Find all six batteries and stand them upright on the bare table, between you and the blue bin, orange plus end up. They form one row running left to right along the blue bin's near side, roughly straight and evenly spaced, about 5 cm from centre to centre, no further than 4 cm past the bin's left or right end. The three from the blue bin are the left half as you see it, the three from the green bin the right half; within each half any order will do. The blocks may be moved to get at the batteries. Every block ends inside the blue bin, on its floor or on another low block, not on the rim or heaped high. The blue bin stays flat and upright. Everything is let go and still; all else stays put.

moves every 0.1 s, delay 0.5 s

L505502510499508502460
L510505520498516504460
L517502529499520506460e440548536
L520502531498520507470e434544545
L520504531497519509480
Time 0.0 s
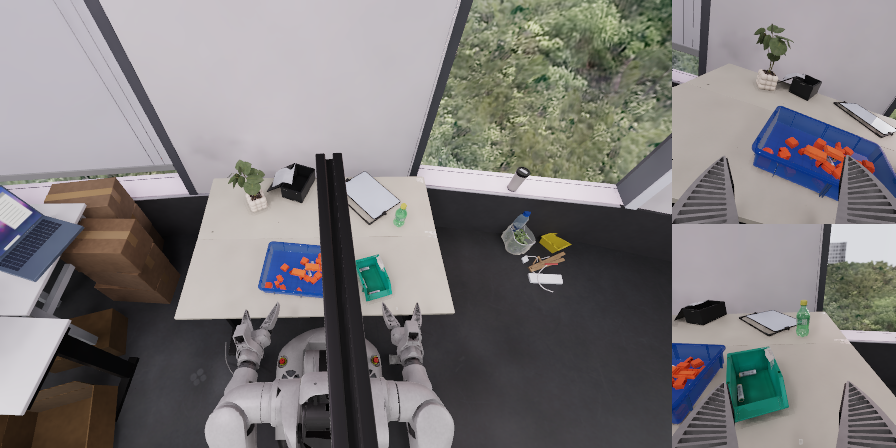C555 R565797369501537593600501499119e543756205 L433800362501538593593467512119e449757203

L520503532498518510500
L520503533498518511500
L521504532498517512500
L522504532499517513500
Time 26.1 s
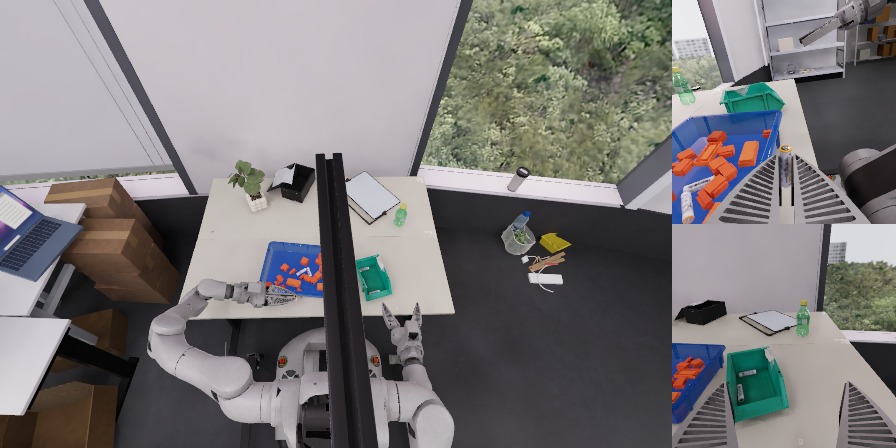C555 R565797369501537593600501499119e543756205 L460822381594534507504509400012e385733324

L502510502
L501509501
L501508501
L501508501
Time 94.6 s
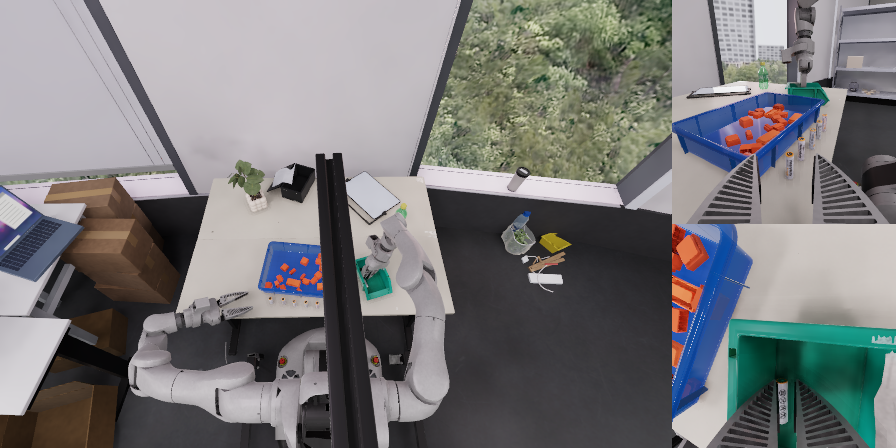C555 R537842414474596489589528535017e570729354 L414820378588526540542497409059e376741304

R494500498499500501500
R495502496499500502500
R497507495
R499509496
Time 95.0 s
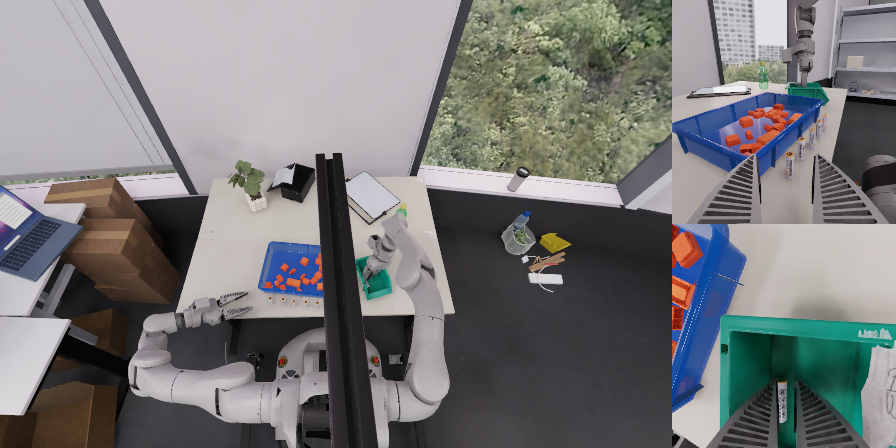C555 R539842414475596489590527535017e570728354 L414820378588526540542497409059e376741304

R500507498
R501505498
R505504499500500498500
R509504500500500497500
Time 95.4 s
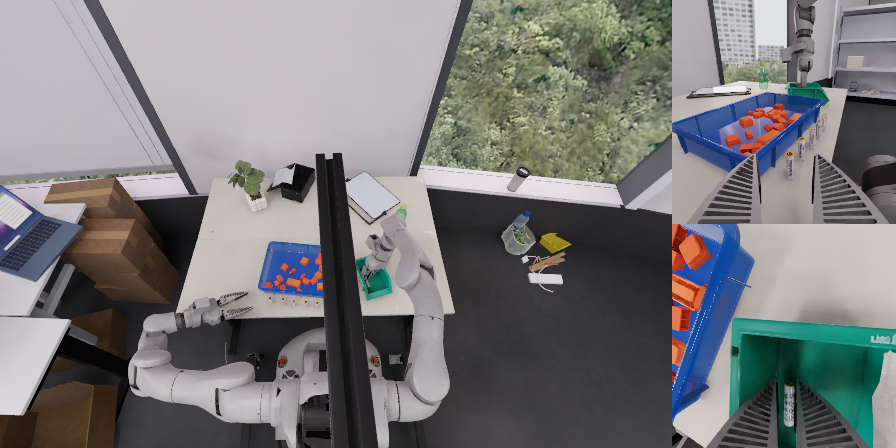C555 R537841414474596488589529535017e570727354 L414820378588526540542497409059e376741304

R509504500
R508505498
R506505496499500498490
R506505496499500498490
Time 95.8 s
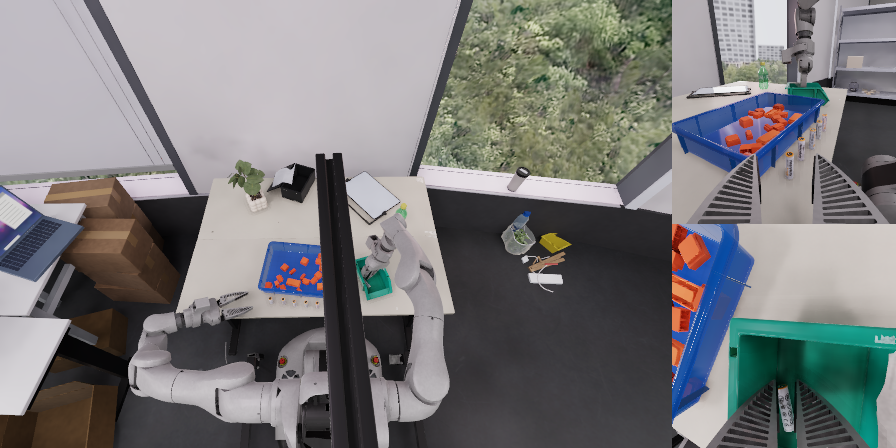C555 R536842414473596489589529535018e570728354 L414820378588526540542497409059e376741304

R507505496
R509505495
R507505495
R507505495
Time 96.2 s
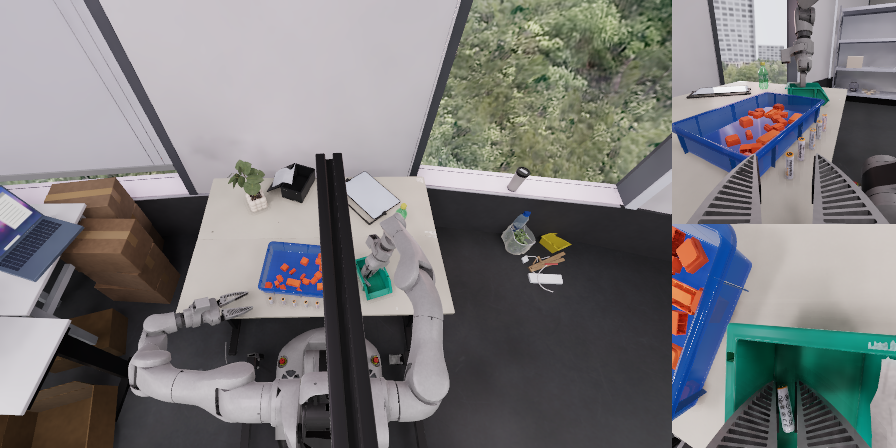C555 R536842415474596490589528535015e570728354 L414820378588526540542497409059e376741304

R507484496
R507463496
R503449499e509456500
R501446501
R504468500
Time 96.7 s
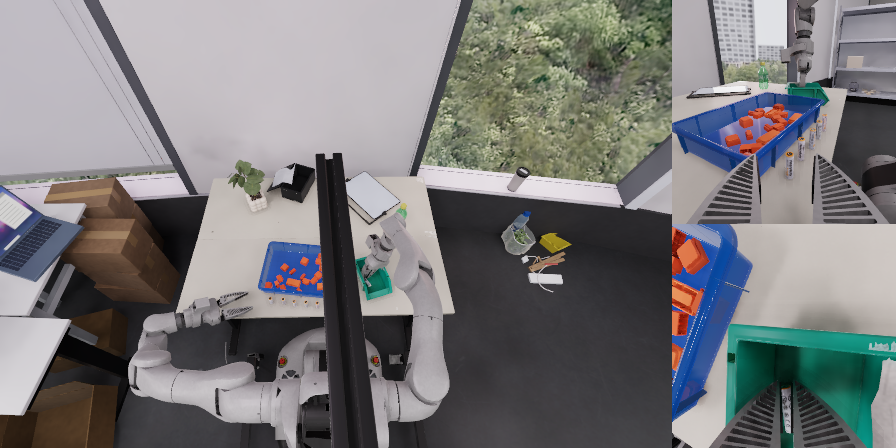C555 R536842415474596490589528535010e570727354 L414820378588526540542497409059e376741304

R503489499
R504500497
R504501498
R504501497
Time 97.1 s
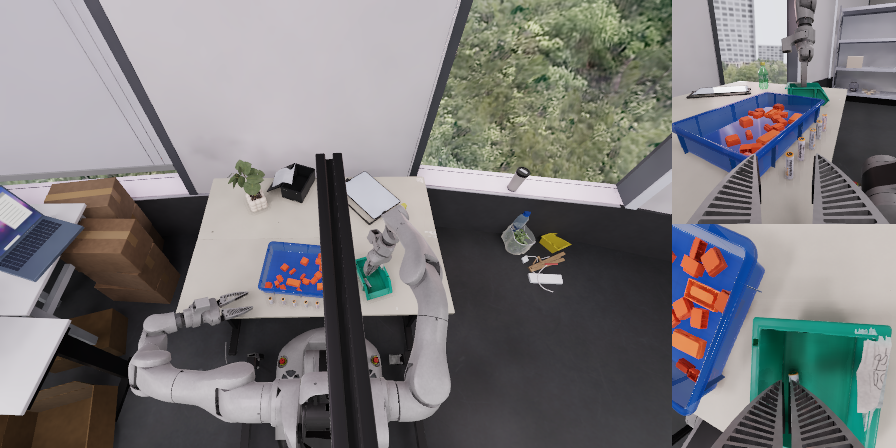C555 R538828414475596489589527535005e572717354 L414820378588526540542497409059e376741304

R503501498
R502501499
hold
hold
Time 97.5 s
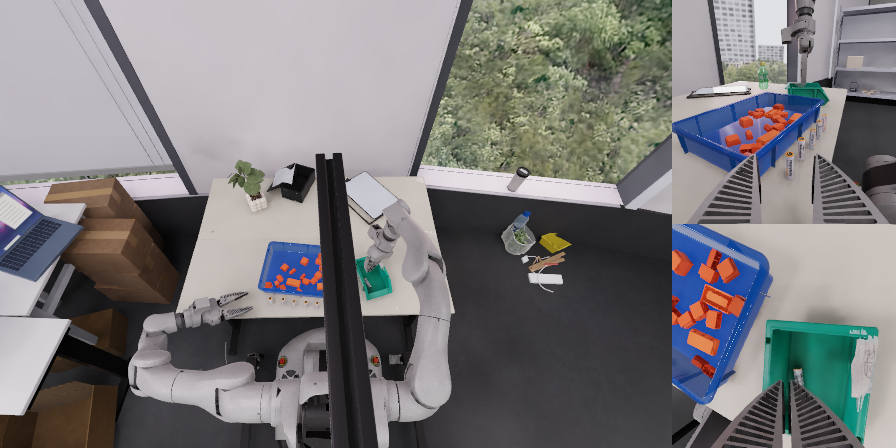C555 R537823414475596489589527536005e573712354 L414820378588526540542497409059e376741304

hold
hold
R500500499500500500536
R500500499500500500536
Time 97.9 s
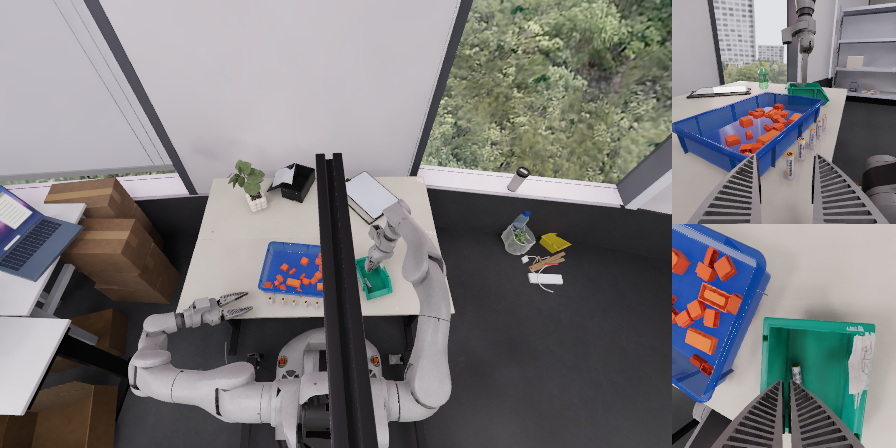C555 R538823414475596489590527535005e573712354 L414820378588526540542497409059e376741304

R500500500500500500519
hold
hold
hold
hold
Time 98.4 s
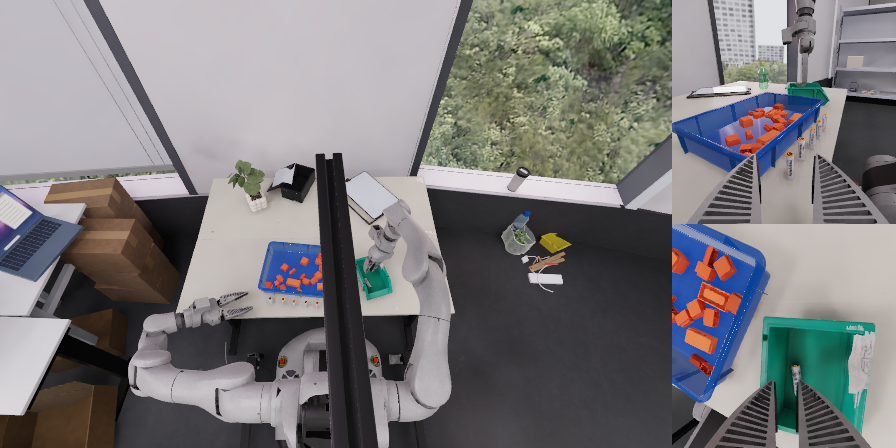C555 R538823414476596489590527535030e573712354 L414820378588526540542497409059e376741304

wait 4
R503502498501496498480
R506505495502493495481
R510506496503492494493
R508504496503492495500
R503515497502495497500
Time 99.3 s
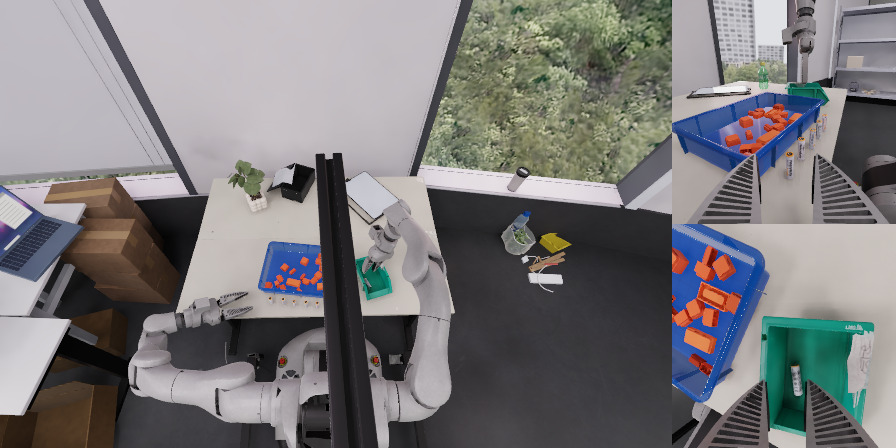C555 R539823414476596489590527535040e573711354 L414820378588526540542497409059e376741304

R499526499
R496533497
R494534497
R494528498
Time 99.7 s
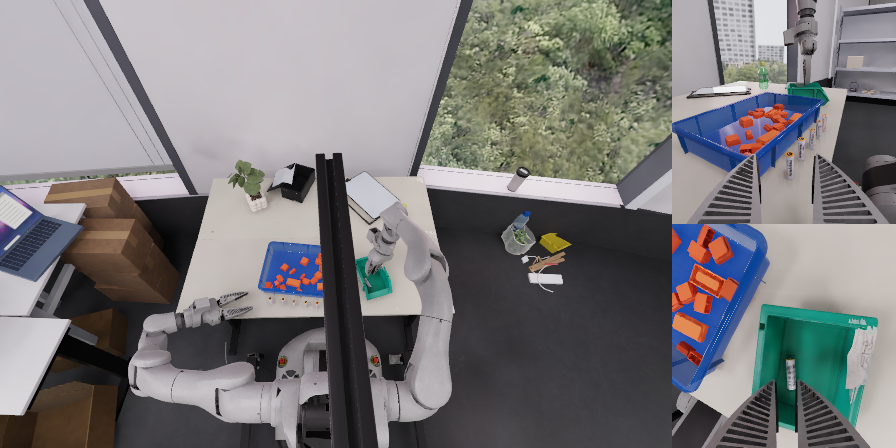C555 R540825411482598489588521543020e574709354 L414820378588526540542497409059e376741304

R494521499
R495515500
R496512501
R496508501
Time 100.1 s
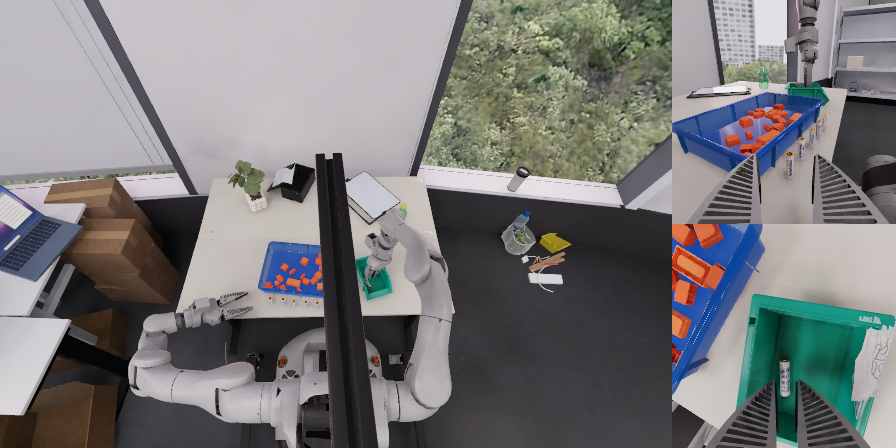C555 R541834410485598490587518546020e574712354 L414820378588526540542497409059e376741304

R497506501
R497504502501499501488
R497502502501499501488
R498501501
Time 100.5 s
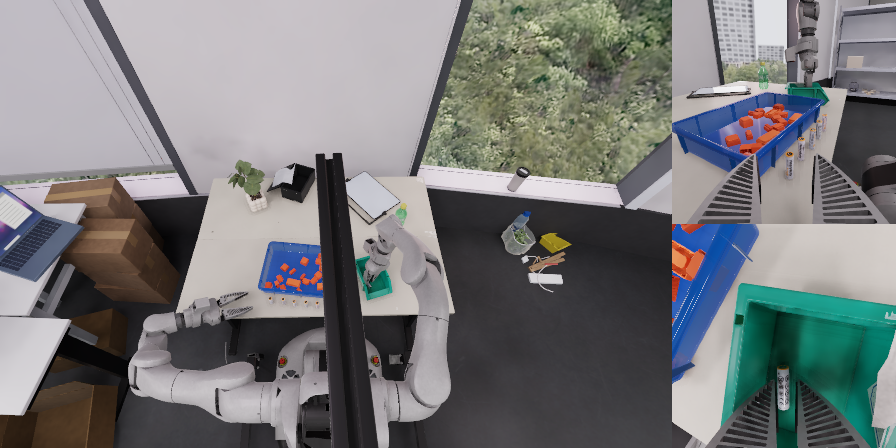C555 R540842409485598489587518546020e573717354 L414820378588526540542497409059e376741304

R498501501
R498501501
R498480501
R498460501
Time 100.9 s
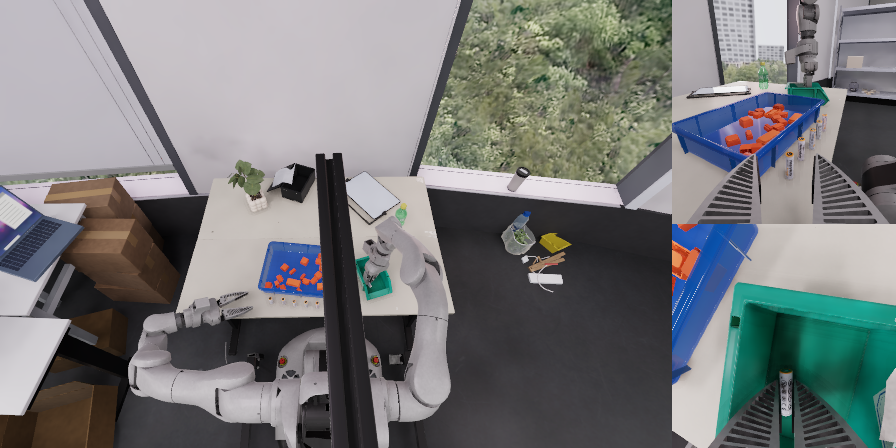C555 R540844410485598490587518546012e573718354 L414820378588526540542497409059e376741304

R499448503
R498446503
R497466503
R497487503
R498498501
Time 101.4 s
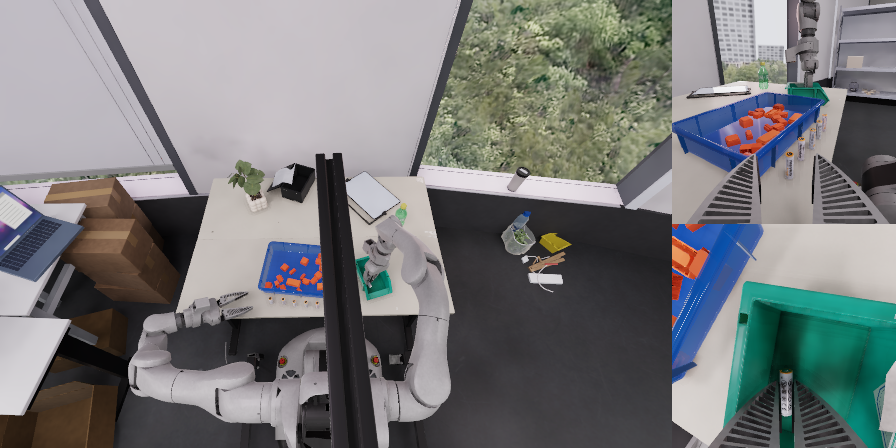C555 R540840409485598489586519547012e573715354 L414820378588526540542497409059e376741304

hold
hold
hold
hold
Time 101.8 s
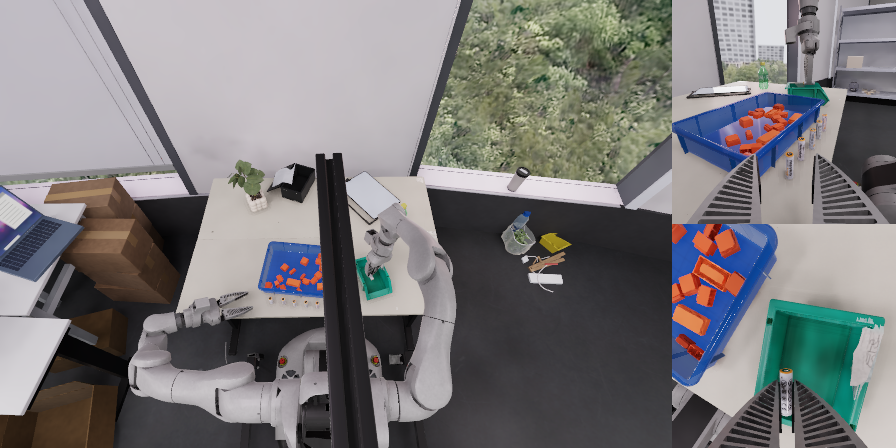C555 R540824410485598490587518547012e575705353 L414820378588526540542497409059e376741304

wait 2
R495495498503498507490
R490490496506496514490
R489489497509496516504
R486491496510496517500
R485493494511496517500
R485495493511497516500
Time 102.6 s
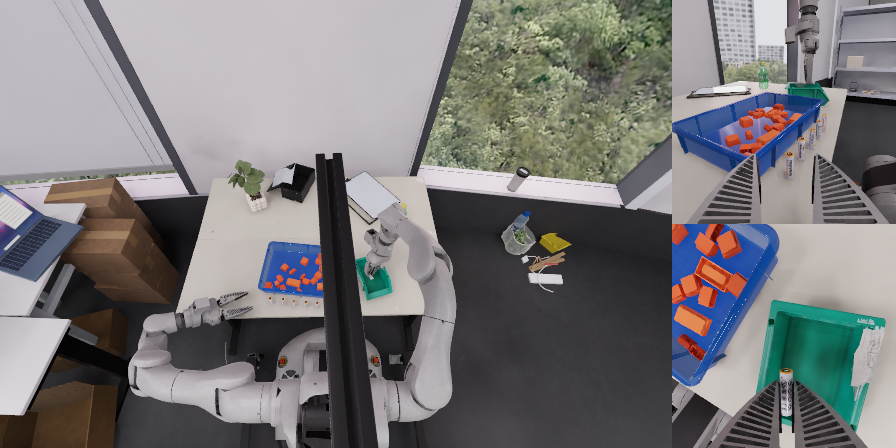C555 R538824409483598490586520548012e577704352 L414820378588526540542497409059e376741304

R486498491511498515500
R485499490512498516500e540521464
R484500488512498516500e537527462
R482501486512498515500
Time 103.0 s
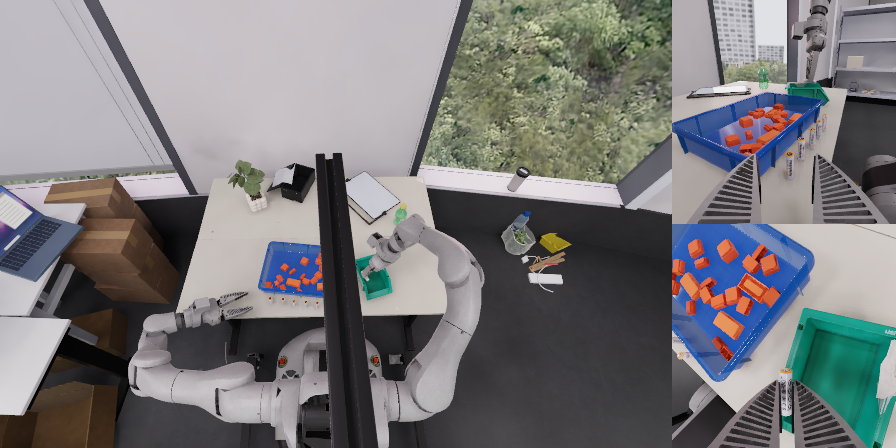C555 R534821407465594498578530555012e592700345 L414820378588526540542497409059e376741304

R481502484512499515500
R482503482512499515500
R482503482513500514500
R481503481513500514500
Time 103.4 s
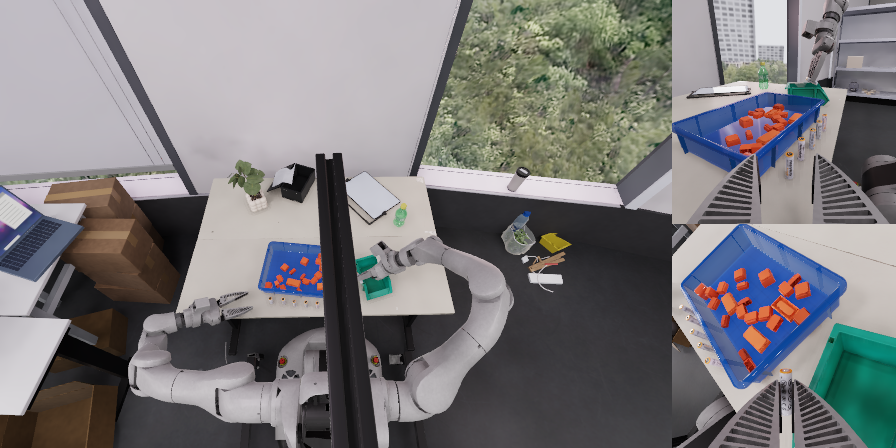C555 R526818403443581511565537566012e610705330 L414820378588526540542497409059e376741304

R480503479513500514500
R481505477513501513500
R480507475514502512500
R480509473514502512500
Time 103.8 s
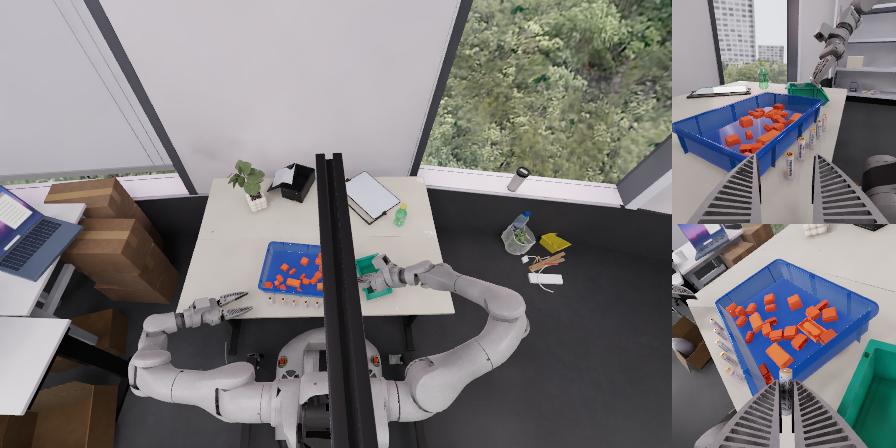C555 R518817398427565522555535576012e620715317 L414820378588526540542497409059e376741304

R479512472514501512500
R479516474514501511500
R478522473514502510500
R477525472513502509500
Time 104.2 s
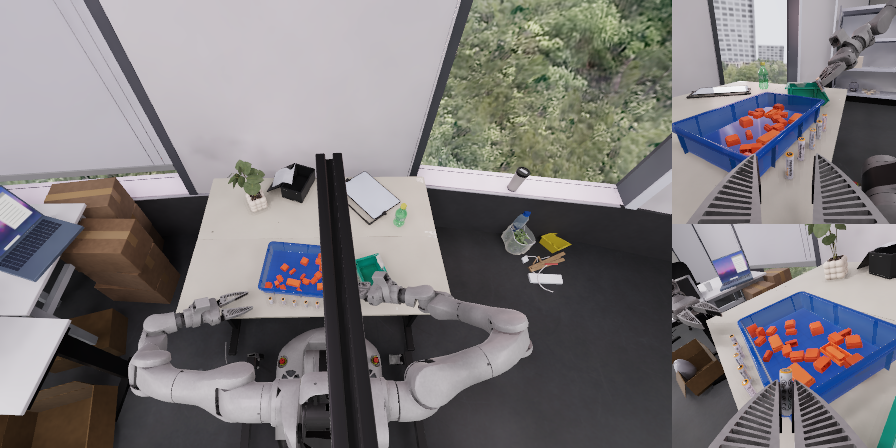C555 R510817391417545533548527583012e623726307 L414820378588526540542497409059e376741304

R479528475512502509500
R483527480511503508500
R488523482507502505500
R494520490502501502500e486530485
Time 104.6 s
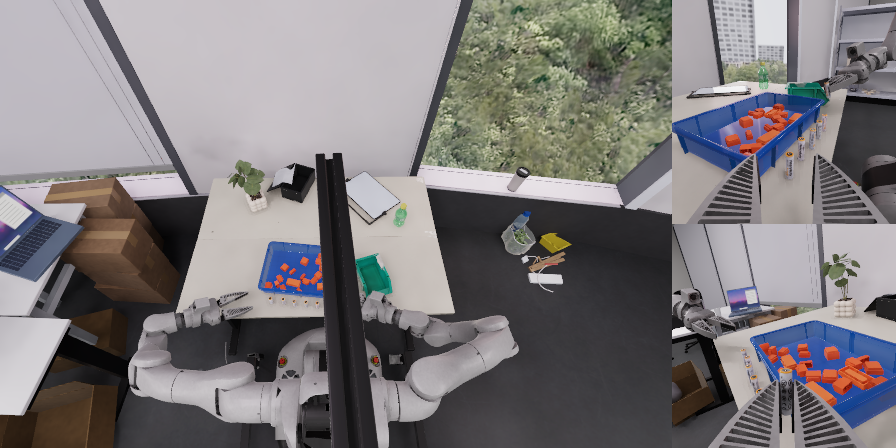C555 R503819383412522543546514588012e620740308 L414820378588526540542497409059e376741304

R499515501e491520487
R502517502
R502513501
R500506502
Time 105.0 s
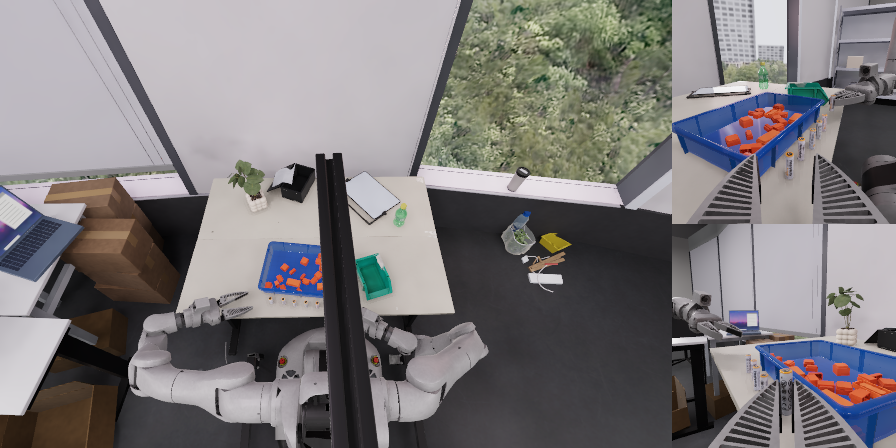C555 R496826377413503548548501588012e610761310 L414820378588526540542497409059e376741304

R500504502
R500504502e496510489
R500504502e497511487
R504510498
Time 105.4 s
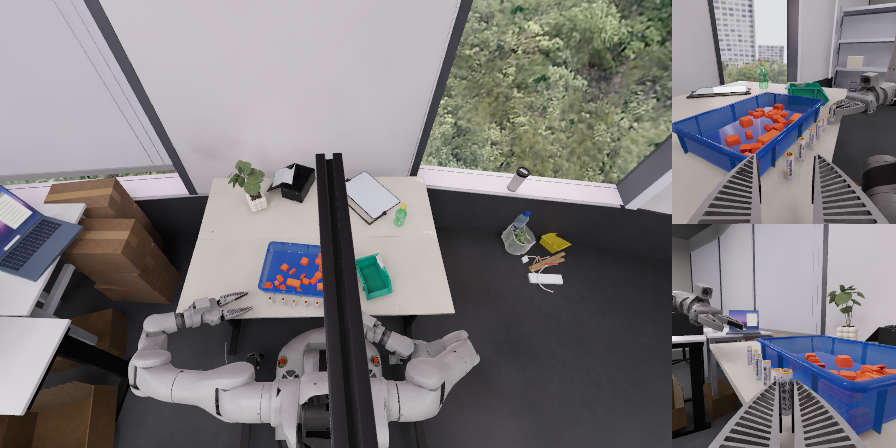C555 R495832377413502549549500587012e606769306 L414820378588526540542497409059e376741304

R503509497
R503507502
R501504501499500501520
R500501500499500501520e499504494
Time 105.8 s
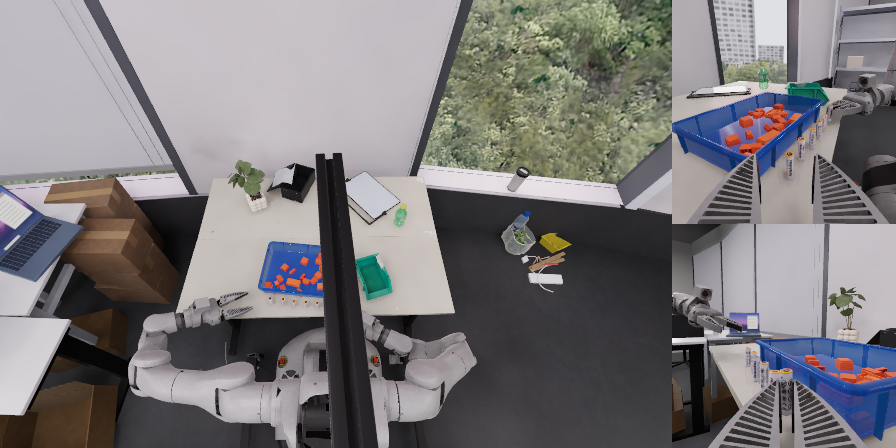C555 R494832378412500548548500588012e604772305 L414820378588526540542497409059e376741304

R500501500500501500513e500503494
R500500500500500500500
R500500500500500500500
hold
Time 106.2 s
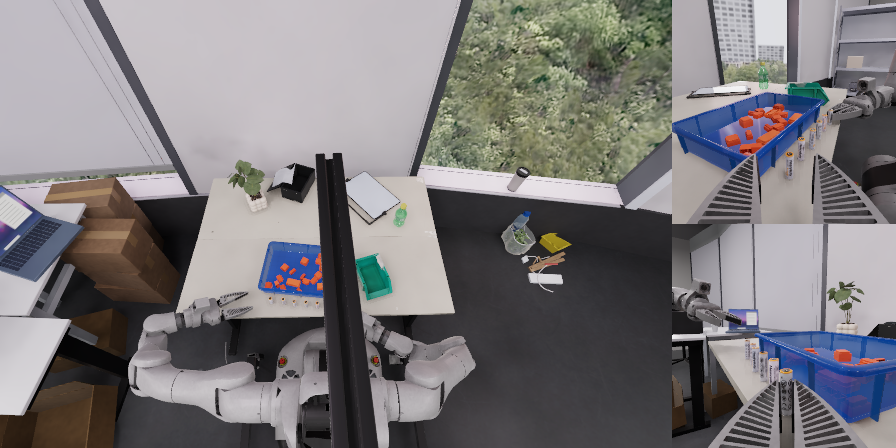C555 R495836378413502548548500588015e603774303 L414820378588526540542497409059e376741304

hold
hold
hold
hold
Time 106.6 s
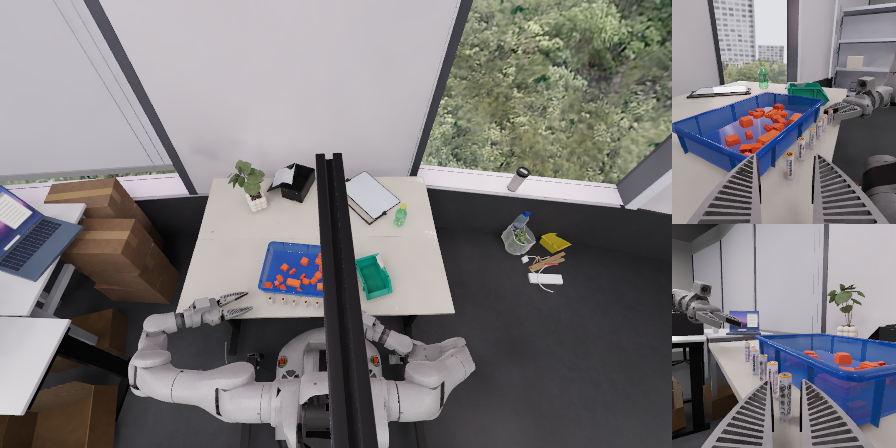C555 R495835378412501548548500588030e603774302 L414820378588526540542497409059e376741304

hold
hold
R506497496
R512493493
R518485491
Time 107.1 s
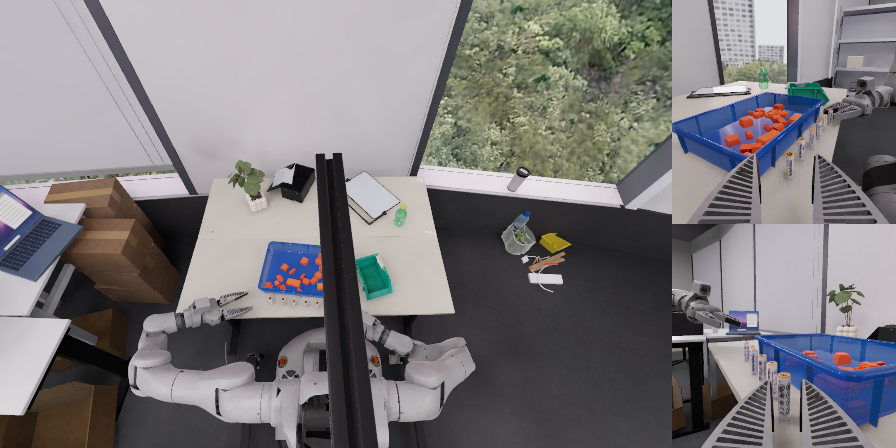C555 R495835379412501548548500588030e603774302 L414820378588526540542497409059e376741304

R521478490
R529474489e526476479
R537474488e526474473
R541477484499501499530
R540476484499500499530
R524483492500500500515
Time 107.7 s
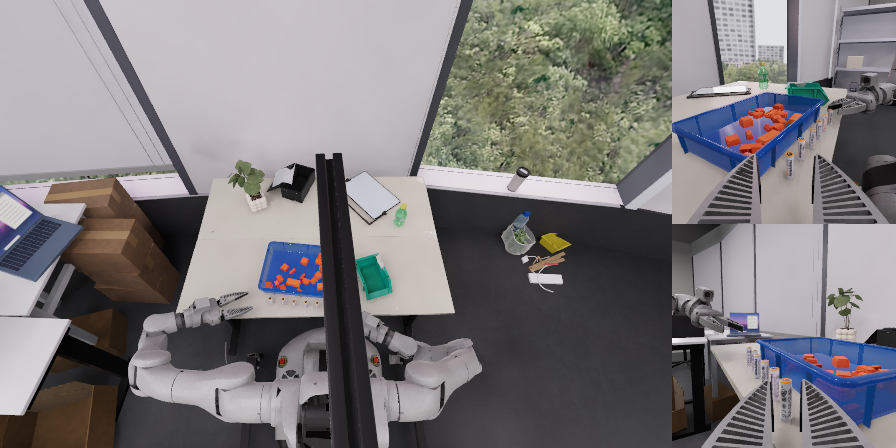C555 R499830376412500548548500588030e608770300 L414820378588526540542497409059e376741304

R511493500
R502498500
hold
hold
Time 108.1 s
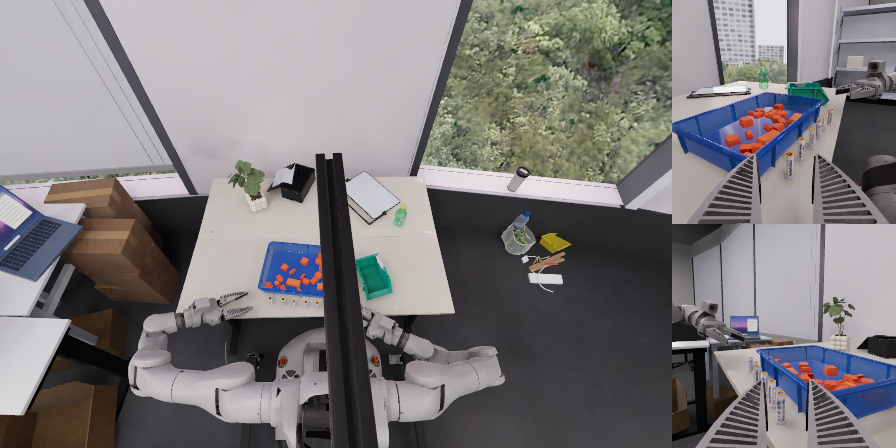C555 R512820370412501548548500588051e617760292 L414820378588526540542497409059e376741304

hold
hold
hold
hold
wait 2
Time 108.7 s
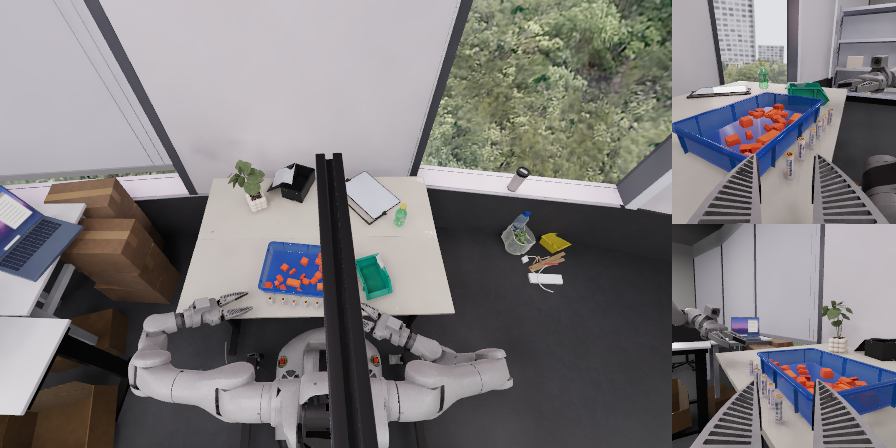C555 R517817370413501548548500587059e620756290 L414820378588526540542497409059e376741304

hold
hold
hold
hold
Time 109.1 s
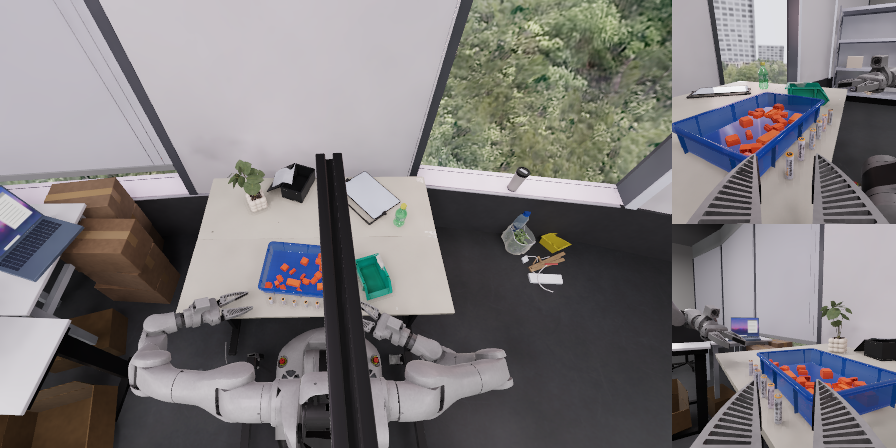C555 R517817370413501549549500587059e620756290 L414820378588526540542497409059e376741304

hold
hold
hold
hold
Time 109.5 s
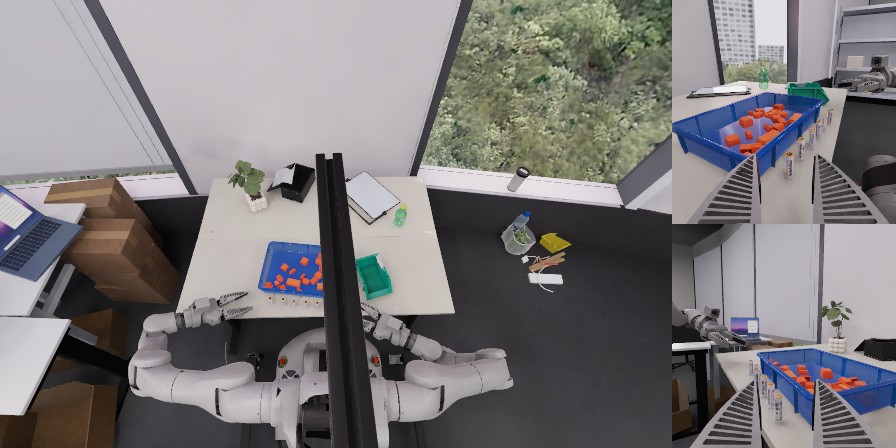C555 R517817370413501548548500587059e620756290 L414820378588526540542497409059e376741304

hold
hold
hold
hold
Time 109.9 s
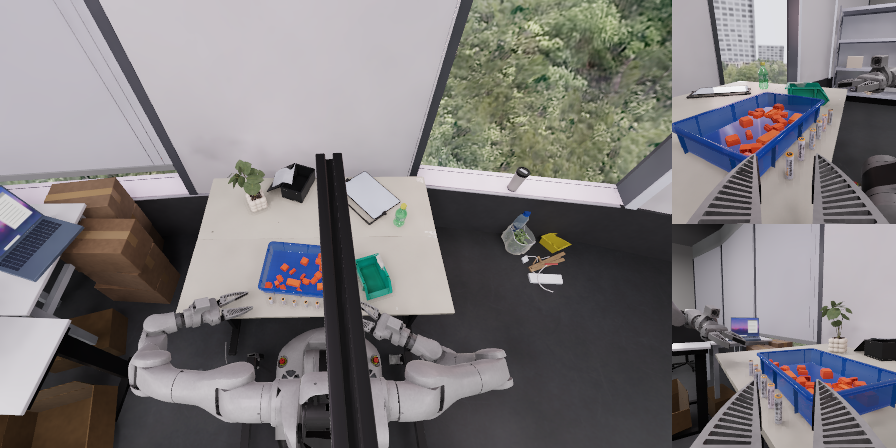C555 R517817370413501548548500587059e620756290 L414820378588526540542497409059e376741304

done
